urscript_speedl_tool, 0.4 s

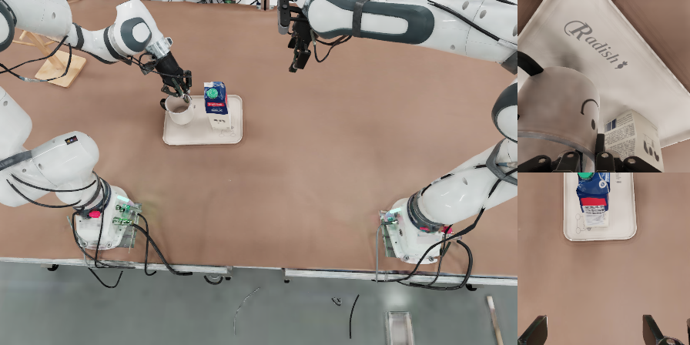R 98 749 665, -26 97 0, -1 0 100, 85. L -265 976 683, 39 83 -41, 67 5 74, 8. Camera 1086, 0 93 37, 100 0 0

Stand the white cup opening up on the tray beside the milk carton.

speedl(in_tool([0.000, 0.000, 0.000, 0.00, 0.00, 0.00]), a=5) # right
rq_move(0) # right
speedl(in_tool([0.028, 0.002, 0.041, 0.00, 0.01, 0.00]), a=5) # left
rq_move(244) # left
